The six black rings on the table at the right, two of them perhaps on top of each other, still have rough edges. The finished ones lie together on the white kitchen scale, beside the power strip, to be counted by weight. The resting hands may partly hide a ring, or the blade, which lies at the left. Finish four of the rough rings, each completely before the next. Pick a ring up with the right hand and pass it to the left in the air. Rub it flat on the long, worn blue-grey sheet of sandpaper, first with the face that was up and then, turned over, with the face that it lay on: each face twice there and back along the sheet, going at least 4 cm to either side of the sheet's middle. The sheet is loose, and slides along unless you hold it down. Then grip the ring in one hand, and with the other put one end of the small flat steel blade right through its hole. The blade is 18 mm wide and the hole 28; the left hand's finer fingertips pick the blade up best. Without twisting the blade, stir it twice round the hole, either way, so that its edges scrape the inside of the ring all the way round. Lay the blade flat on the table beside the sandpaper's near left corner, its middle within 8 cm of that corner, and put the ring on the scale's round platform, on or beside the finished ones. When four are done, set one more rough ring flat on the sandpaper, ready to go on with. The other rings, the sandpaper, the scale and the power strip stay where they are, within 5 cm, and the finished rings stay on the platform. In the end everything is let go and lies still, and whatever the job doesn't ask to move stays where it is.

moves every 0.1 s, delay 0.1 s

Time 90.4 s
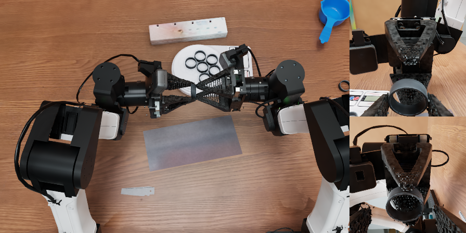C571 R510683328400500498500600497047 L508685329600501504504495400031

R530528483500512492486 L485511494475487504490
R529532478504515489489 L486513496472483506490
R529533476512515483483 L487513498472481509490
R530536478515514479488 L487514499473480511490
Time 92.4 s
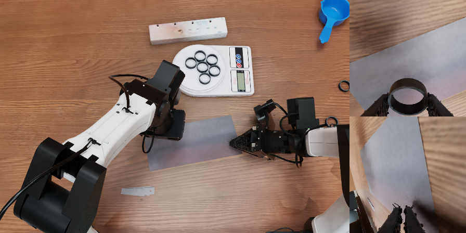C571 R533723309416554512553584493000 L496713313516599501598484485031

R531542486491508478500 L491525508499494515490
R536549484490509474500 L494524508501495509490
R537551484489510473500 L496522507501496505490
R539553483489510472500 L497522504500497503490
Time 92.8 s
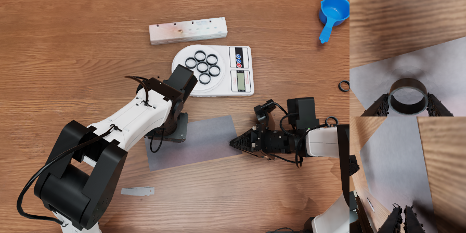C571 R533723309417554512553584493000 L494720314502600500599498489031

R539553483489510472500 L496519500498497503490
R539552483489510472500 L495516497498498503490
R539552483489510472500 L495513496498498503490
R539552483489510472500 L495512496498498503490
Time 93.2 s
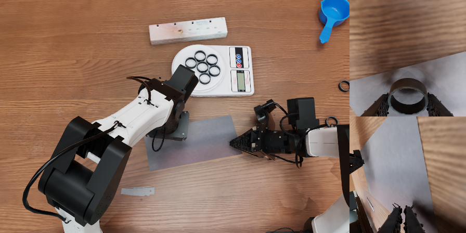C571 R533723309417554512553584493000 L494722315501600501599499489031

R539552483489510472500 L495512496497498502490
R539552483489510472500 L495512495497498502490
R539552483489510472500 L496510496498498502490
R539552483489510472500 L497506498
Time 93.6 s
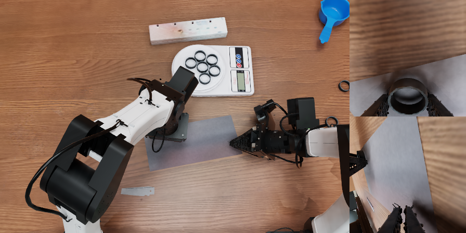C571 R533723309417554512553584493000 L494723314500600499600500490031

R539552483489510472500 L498505499
R539552483489510472500 L498505498
R539552483489510472500 L513504498500499498490
R539552483489510472500 L528503498500500495490
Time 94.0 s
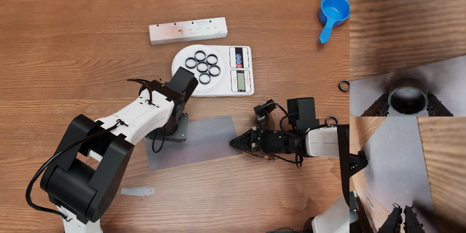C571 R533723309417554512553584493000 L494723314499600500600501492031

R539552483489510472500 L530502498500500494490
R539552483489510472500 L539500499499500492490
R539552483489510472500 L550498500498501491490
R539552483489510472500 L559496500497501489490
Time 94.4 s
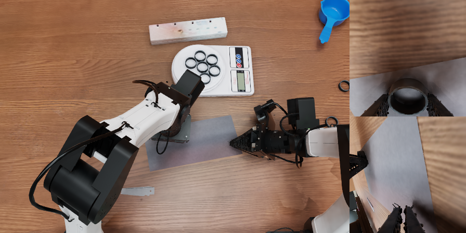C571 R533723309417554512553584493000 L495723314495600503600506493031

R539552483489510472500 L561495499497501489490
R539552483489510472500 L557493498496500490490
R539552483489510472500 L552492498497500492490
R539552483489510472500 L549492500498499492490
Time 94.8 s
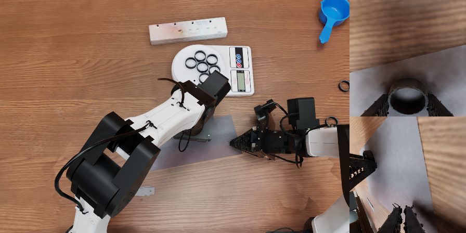C571 R533723309417554512553584493000 L512723315499600502600501491031

R538552483489510472500 L547492501498499494490
R538552483489510472500 L545494502499499495490
R539552483489510472500 L544494503499499495490
R538552483489510472500 L541495502499499495490
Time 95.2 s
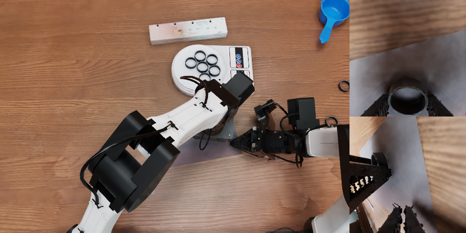C571 R533723309417554512553584493000 L522723315500600501600500491031

R538552483489510472500 L538495502499499495490
R538552483489510472500 L514497500499500499490
R539552483488510472500 L491499498498500503490
R539552483489510472500 L473501498497500507490
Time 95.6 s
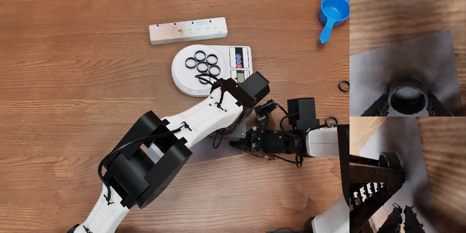C571 R533723309416554512553584493000 L528723315500600501600501492031

R538552484489510472500 L473502497497501507490
R538552484489510472500 L460501496497501507490
R538552483489510472500 L447501496497500506490
R538552483489510472500 L446501498498500506490
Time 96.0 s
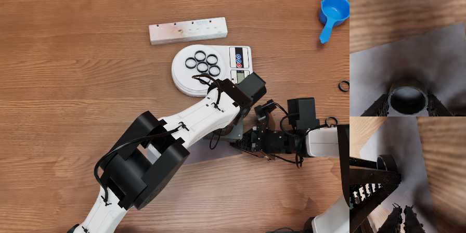C571 R533723309416554512553584493000 L524723314498600500600502491031

R539552483489510472500 L444500500498500505490
R539552483488510472500 L444501500499501505490
R538552483488510472500 L446501500499501506490
R538552484489510472500 L445499500500501506490
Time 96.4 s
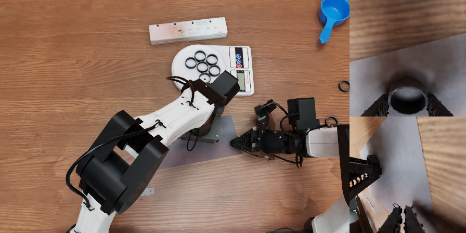C571 R533723309416554512553584493000 L509723313498600498600501492031

R538552484489510472500 L443497500500501505490
R538552484489510472500 L445497500500501506490
R538552483488510472500 L446497501500502505490
R538552483488510472500 L447498500501502505490
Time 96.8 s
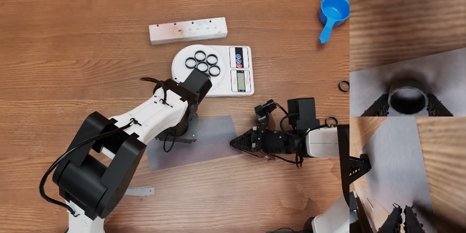C571 R533723309417554513553584493000 L497723313498600497600502492031

R538552484489510472500 L449498500501502505490
R538552484489509472500 L478496501502502501490
R538552483489510472500 L506492502503502496490
R538552484489509472500 L525491502503502493490
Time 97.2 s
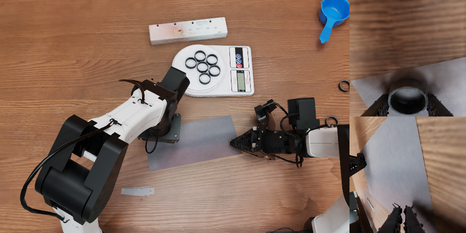C571 R533723309416554513553584493000 L489723313498600497600502492031

R538552483489509472500 L525491502503501492490
R538552484489509472500 L535490503502501492490
R538552484489509472500 L545489503501501491490
R538552484489509472500 L554488504501501491490
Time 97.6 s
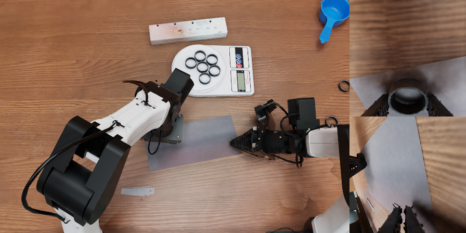C571 R533723309416554513553584493000 L494723312498600499600501491030

R538552484489509472500 L548490507501499493490
R538552484489509472500 L544491508502498495490
R538552484489509472500 L542493506501498496490
R538552484489509472500 L542494506501499496490
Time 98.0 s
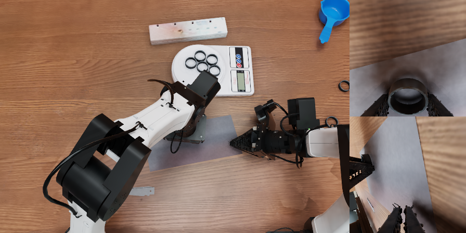C571 R533723309416554513553584493000 L506723313501600500599499490030

R538552484489509472500 L541494507501498496490
R538552484489509472500 L542493506500499496490
R538552484489509472500 L544494505500499496490
R538552484489509472500 L546494504500499495490
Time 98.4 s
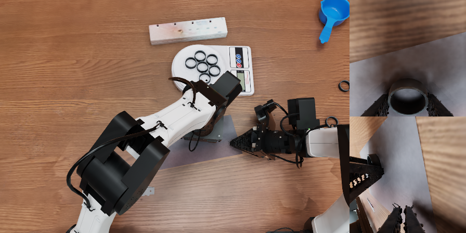C571 R533723309416554513553584493000 L516723314500600500600500491030

R538552484489509472500 L546494503500499495490
R538552484489509472500 L542494502500499495490
R538552484489509472500 L539494501499500495490
R538552484489509472500 L513495500498500500490
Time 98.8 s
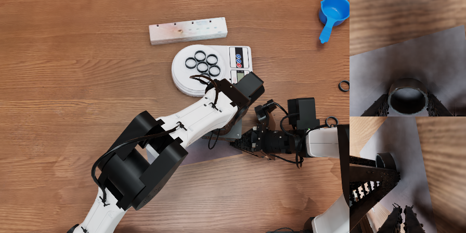C571 R533723309416554513553584493000 L528723315501600501600500491030

R538552484489509472500 L489498500498500504490
R538552484489509472500 L472500499497500508490
R538552484489509472500 L472501498497500507490
R538552484489509472500 L460501498498500507490
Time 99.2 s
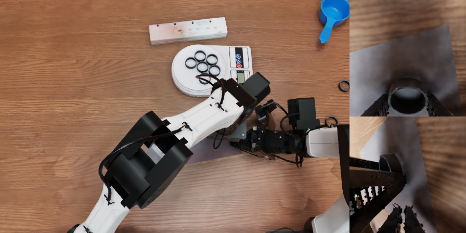C571 R533723309416554513553584493000 L528723314499600500600501491030

R538552484489509472500 L447501498498500506490
R538552484489509472500 L438500499498500506490
R538552484489509472500 L438499502499500505490
R538552484489509472500 L429499499498501507490
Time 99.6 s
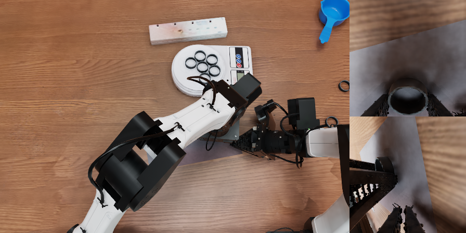C571 R533723309416554513553584493000 L520723313499600499600501492031

R538552484489509472500 L440497502500502506490
R538552484489509472500 L443497500500502505490
R538552484489509472500 L450497501500502505490
R538552484489509472500 L457497502501502504490
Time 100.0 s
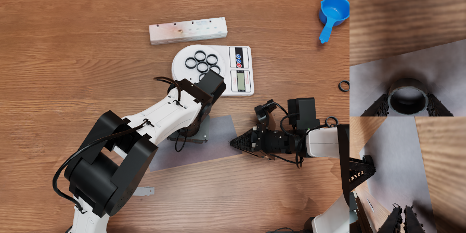C571 R533723309417554513553584493000 L504723313497600497600502492031

R538552484489509472500 L461498502501502504490
R538552484489509472500 L462498501501501505490
R538552484489509472500 L465498501501501505490
R538552484489509472500 L468497501501501505490
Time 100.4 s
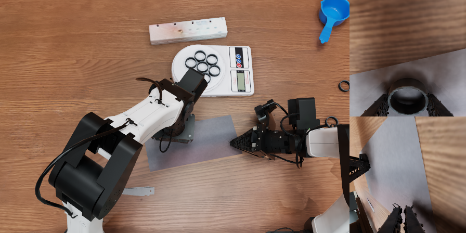C571 R533723309416554513553584493000 L496723313498600497600502491031

R538552484489509472500 L470497501501500505490
R538552484489509472500 L473497501501500505490
R538552484489509472500 L475496501501500504490
R538552484489509472500 L475496501501500504490
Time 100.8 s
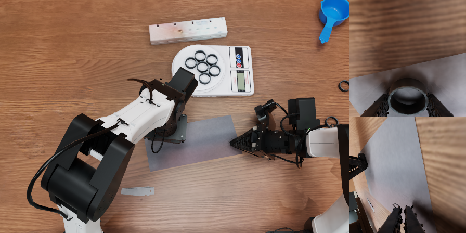C571 R533723309416554513553584493000 L492723313497600497600502491031

R538552484489509472500 L475496501501500504490
R538552484489509472500 L478495501501500504490
R538552484489509472500 L482494502501500504490
R538552484489509472500 L484495502501500504490
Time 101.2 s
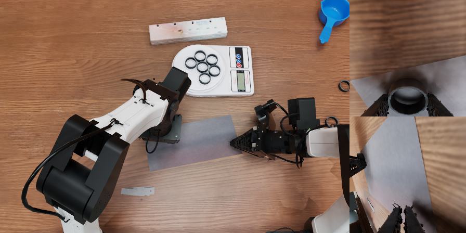C571 R533723309416554513553584493000 L489723313497600497600503490031

R538552484489509472500 L485494502502500504490
R538552484489509472500 L485494502502499504490
R538552484489509472500 L500500500500500500490
R538552484489509472500
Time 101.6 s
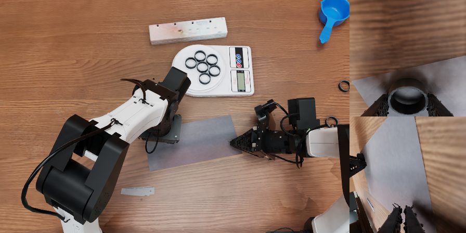C571 R533723309416554513553584493000 L488723313497600497599503490031

R538552484489509472500
R538552484489509472500
R538552484489509472500
R538552484489509472500
R538552484489509472500
R538552484489509472500
R538552484489509472500
R538552484489509472500
R538552484489509472500
R538552484489509472500
R538552484489509472500 L500491500
R538552484489509472500 L500482500501500498490
R536549484490509474500 L503472502504500492490
R533546485490508475500 L509461510510500484490
R527538486491507480500 L514459513514502474490
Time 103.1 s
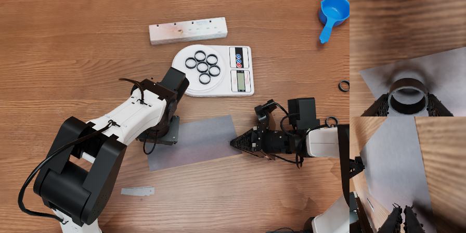C571 R533723309417554513553584493000 L487721312497600496600503491031

R521529488493505485500 L519464512516505467490
R513517490495503492500 L522469509516509464490
R504505492497501498500 L524470505516512463490
R501495492498500500500 L526469504517515463490
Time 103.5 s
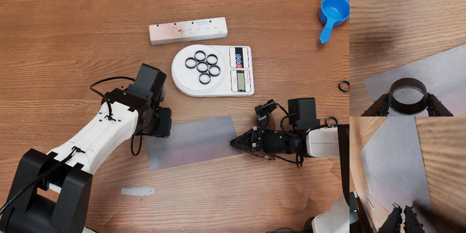C571 R533723309416553513553585493000 L489713317525596516597477488031

R498485493498499503500 L527467503519518463490
R499475496 L527466503521520465490
R499465500502500503500 L527465501523522467490
R495460509506502507514 L526463500525523469490
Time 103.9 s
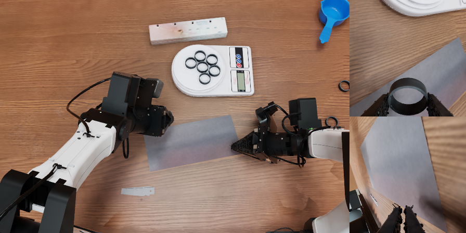C571 R533719306417555510553584488000 L494707322560573532580449467031

R492460515507505511508 L525463498526524471490
R487460517504506518515 L523463497527525473490
R483460515500507524510 L522467496527526475490
R479460510493502529521 L521473494526527479490
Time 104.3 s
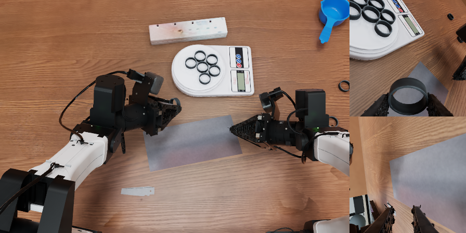C571 R530705317412539525542591506018 L500696327582542539557449436031

R477461505486496531515 L519477491526528481490
R476465505480488529522 L518476492528528484490
R477470504475482524516 L516477491528528486490
R478473506475479517518 L515477493528527489490
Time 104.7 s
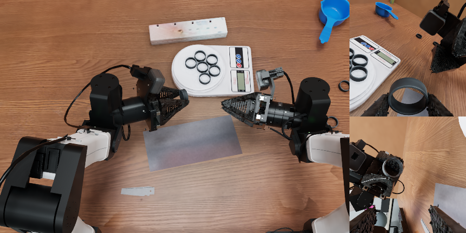C571 R523689325402509520512598516048 L505691328595516528532466412031

R480474508478479510511 L513474497529526491490
R481486503479484505508 L511475499527522493490
R481494500483489502500 L509479498523519495490
R481502497485493500500 L506486496515515497490
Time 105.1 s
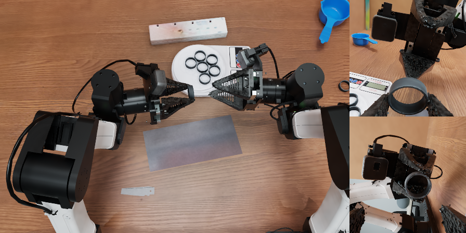C571 R516680328400500501500600507061 L509685329599503513513490401031

R481504498490497499500 L504490496510511499490
R483504500494499499500 L503491497507509499490
R485502502 L503491498506507499490
R491499505 L502492499506506499490
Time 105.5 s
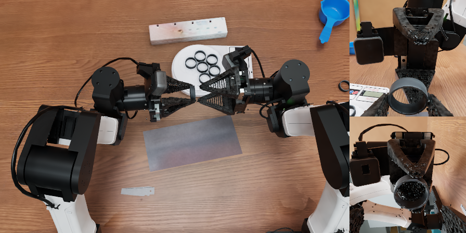C571 R510681326400501496501600497061 L509685328600501508508494400031

R496499506502503500500 L502492499505505500490
R499500506501503500500 L502494500504504500490
R500499506 L501495499503503500490
R500499505 L501496499503501500490
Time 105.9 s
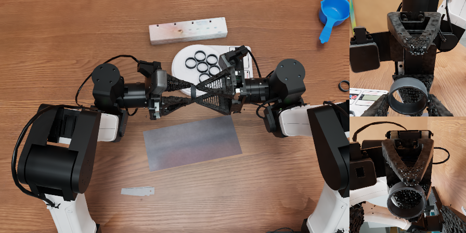C571 R509681326400501496501600497061 L510683328600501503503497400031

R500499505 L500498500
R500499504 L500498500
R500499503 L500498500
L500498500
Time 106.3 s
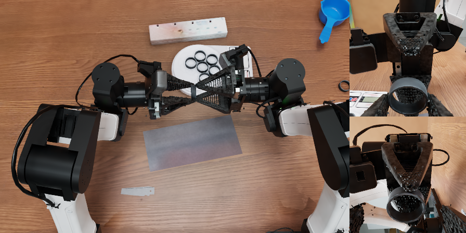C571 R508681327400501498501600498061 L510683328600501503503499400031

L500498500
L500497500
L500497500
L500497500
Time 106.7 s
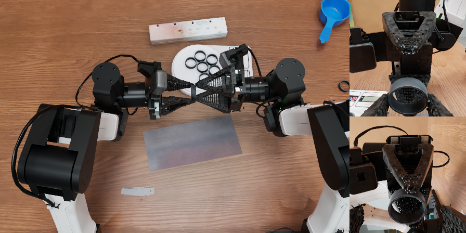C571 R508681327400501498501600498061 L510683328600501503503498400031

L500497500
hold
hold
hold
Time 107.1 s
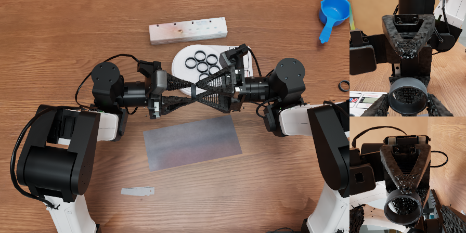C571 R508681327400501498501600498061 L510683328600501503503499400031

hold
R500500500500500500460
R500500500500500500460
R500500500500500500460
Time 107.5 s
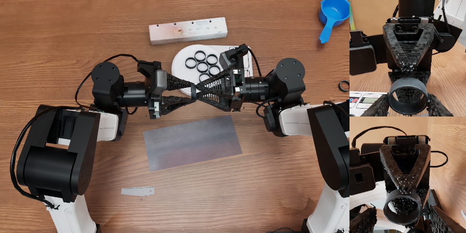C571 R508681327400501498501600498036 L510683328600501503503499400031

R500500500500500500470
R500500500500500500470
R500500500500500500470
L500501500499501500521
L500501500499500500521
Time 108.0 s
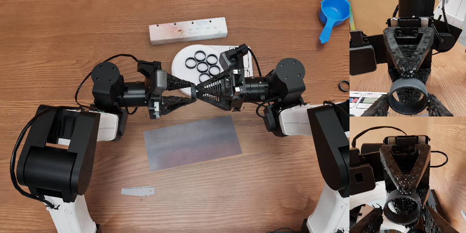C571 R508681327400501498501600498031 L510683328600501503503499400033

L500501500499500500517
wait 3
R506500500 L493501499
R512501500 L485502498498499500500
R515508497499506498490 L482507494489496500500
